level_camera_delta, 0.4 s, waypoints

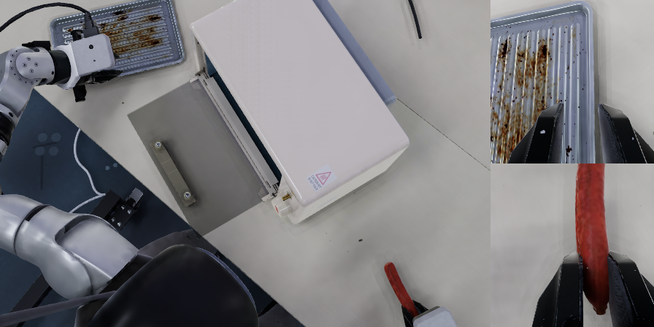R 246 882 15, -28 62 73, 89 -11 44, 12. L -211 858 398, 59 72 37, 23 29 -93, 20. Camera 919, 0 97 26, 100 0 0

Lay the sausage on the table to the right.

R515523497493508504495 L500500500500500500501
